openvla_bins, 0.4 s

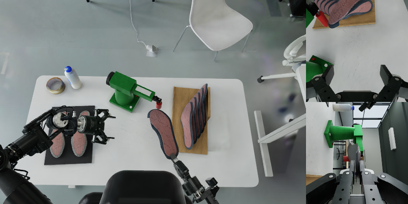R 87 240 1002, -54 -79 28, 5 -36 -93, 11. L -174 116 1030, 67 17 72, -3 98 -21, 87. Camera 1179, 2 -40 -92

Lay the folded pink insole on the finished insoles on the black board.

107 121 128 121 136 89 0 163 140 118 141 151 171 255
